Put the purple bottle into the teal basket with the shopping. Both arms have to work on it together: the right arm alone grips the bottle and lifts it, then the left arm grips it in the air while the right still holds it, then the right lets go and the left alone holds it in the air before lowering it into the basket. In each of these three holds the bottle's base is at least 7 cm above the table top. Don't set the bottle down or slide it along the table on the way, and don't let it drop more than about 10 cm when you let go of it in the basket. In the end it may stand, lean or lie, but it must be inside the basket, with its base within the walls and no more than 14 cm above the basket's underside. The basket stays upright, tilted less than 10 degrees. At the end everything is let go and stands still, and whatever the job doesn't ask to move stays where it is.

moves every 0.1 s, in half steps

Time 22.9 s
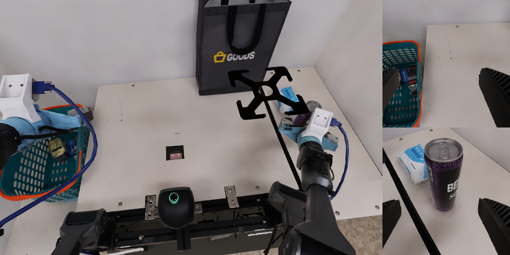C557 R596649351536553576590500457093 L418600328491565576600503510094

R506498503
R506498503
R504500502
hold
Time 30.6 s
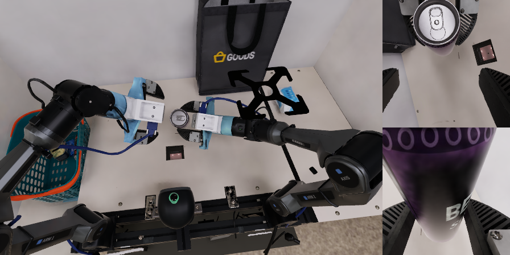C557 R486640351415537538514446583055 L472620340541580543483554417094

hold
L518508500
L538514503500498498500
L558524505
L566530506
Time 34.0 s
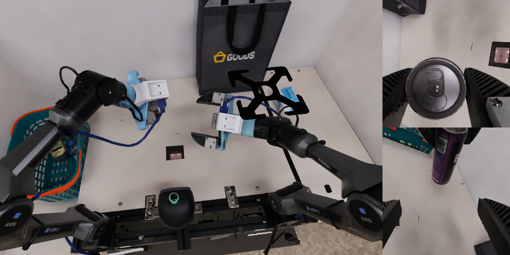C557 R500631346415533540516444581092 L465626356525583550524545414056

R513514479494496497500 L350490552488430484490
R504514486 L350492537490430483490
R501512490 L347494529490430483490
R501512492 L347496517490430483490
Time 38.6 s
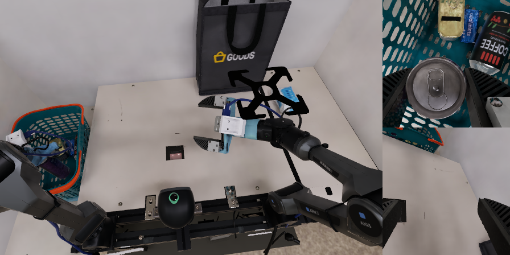C557 R501633344414535538514446583093 L358679330476592532579500561056

L506550503
L506544503
L508534501496504498517
L512524502496504498517
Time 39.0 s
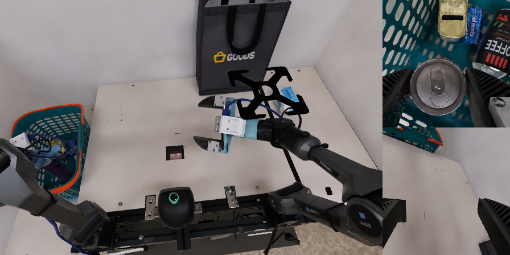C557 R501633344414535538514446583093 L356683331474591533579501561065

L512518500497504496513
L518520498495506493500
L523522497495506491500
L523522497495506491500
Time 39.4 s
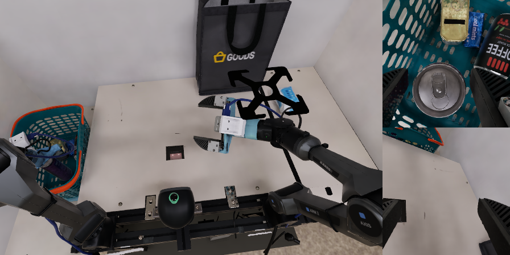C557 R501633344414535538514446583093 L356683331473590533579501561072

L521520497495506493500
L519518494495504493500
L517514494497502494500
L513510496
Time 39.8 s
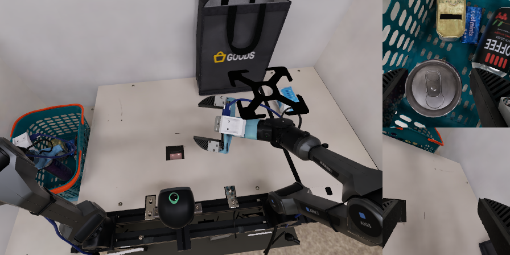C557 R501633344414535538514446583093 L357685331475591532580500560072

L506506497
hold
hold
hold
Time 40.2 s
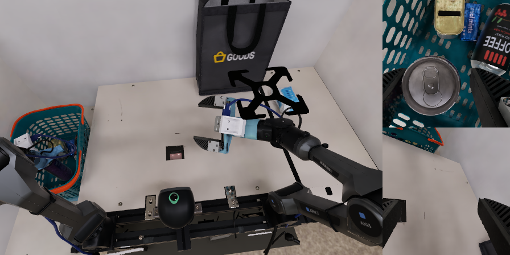C557 R501633344414535538514446583093 L358685331476592532580500560072

L502476496500500500522
L503450494500500500522
L505410491500500502512
L499376492
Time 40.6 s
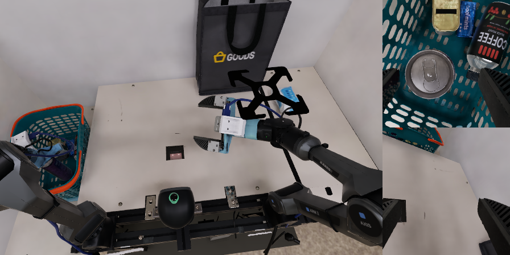C557 R501633344414535538514446583093 L360678330478593531581499559093

L497366490
L500372488
L501398490
L499422490
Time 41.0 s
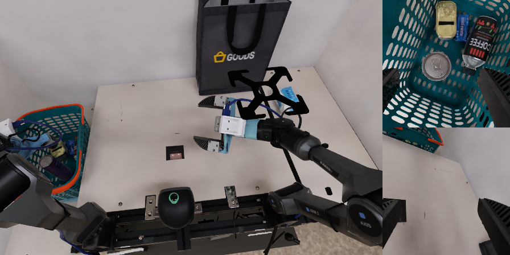C557 R501633344414535538514446583093 L361660329477592531581500558093

L497452494
L495470495
L492480499
L490482501503496504500
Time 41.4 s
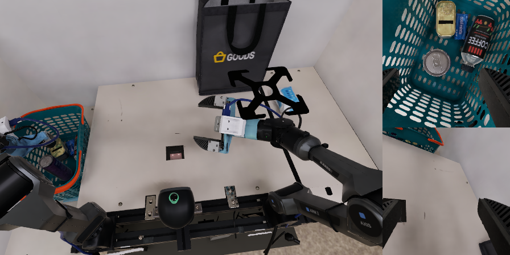C557 R501633344414535538514446583093 L362658328478593530581500558093

L488480500503496504500
L488480500503498504500
L492484501
L496492499
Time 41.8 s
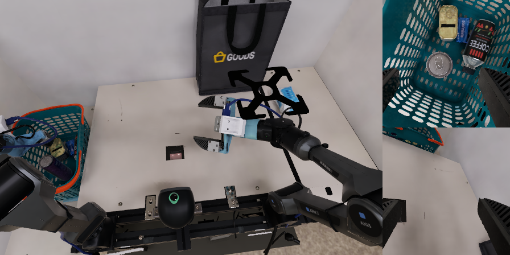C557 R501633344414535538514446583093 L360656328476592531580501559093

hold
hold
hold
hold
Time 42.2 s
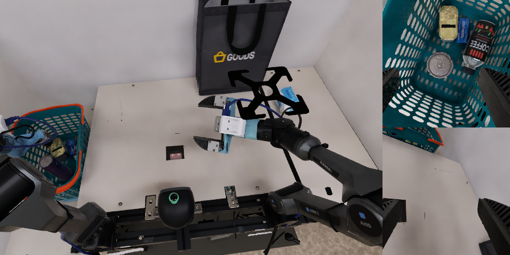C557 R501633344414535538514446583093 L360656328476592531580501559093

hold
hold
hold
hold
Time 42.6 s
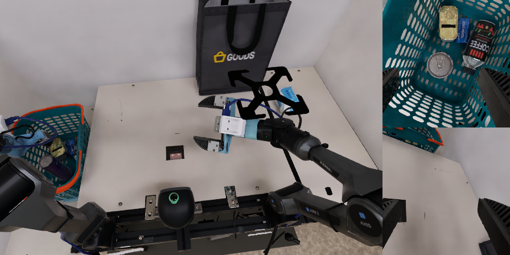C557 R501633344414535538514446583093 L360656328476592531580501559093

hold
hold
hold
hold
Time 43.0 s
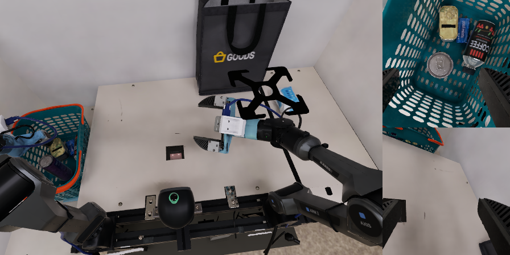C557 R501633344414535538514446583093 L360656328476592531580501559093

done
